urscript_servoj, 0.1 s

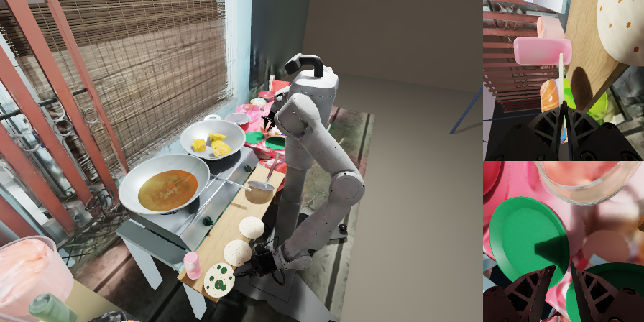R joints 61 13 -94 -87 153 25 -35, 309 -461 257, 28 18 -94, -86 -39 -32, 24. L joints 147 -73 -112 -73 43 -8 44, 65 578 257, 77 59 -24, -19 -15 -97, 4. Camera -119 907 1103, 33 -71 -62, -91 -42 0
servoj([1.0606, 0.2269, -1.6352, -1.5165, 2.6686, 0.4365, -0.6040]) # right
rq_move(181) # right
servoj([2.5696, -1.2704, -1.9511, -1.2711, 0.7582, -0.1419, 0.7630]) # left
rq_move(244) # left

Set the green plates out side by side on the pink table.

servoj([0.9790, 0.1822, -1.5760, -1.5437, 2.7027, 0.4228, -0.5923]) # right
rq_move(182) # right
rq_move(255) # left
